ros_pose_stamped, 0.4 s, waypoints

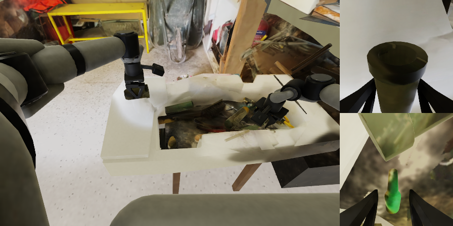R 506 -317 -172, 0 0 -100, 77 64 0, 37. L 587 188 -70, -2 1 -100, -99 -17 1, 51. Base. Camera 64 59 352, 69 0 -72, -1 -100 0
right_pose: {position: {x: 0.5061, y: -0.3173, z: -0.1716}, orientation: {x: -0.423, y: -0.906, z: 0.002, w: 0.001}}
right_gripper: {position: 0.0369}
left_pose: {position: {x: 0.5868, y: 0.1877, z: -0.0700}, orientation: {x: 0.764, y: -0.645, z: -0.009, w: 0.002}}
left_gripper: {position: 0.0515}
base: {forward: 0.0000, left: 0.0000, turn_left: 0.000}

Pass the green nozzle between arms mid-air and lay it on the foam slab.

right_pose: {position: {x: 0.5059, y: -0.3174, z: -0.1716}, orientation: {x: -0.424, y: -0.906, z: 0.002, w: 0.000}}
right_gripper: {position: 0.0378}
left_pose: {position: {x: 0.5882, y: 0.1877, z: -0.0706}, orientation: {x: 0.764, y: -0.646, z: -0.006, w: 0.000}}
left_gripper: {position: 0.0480}
base: {forward: -0.0001, left: 0.0000, turn_left: 0.000}
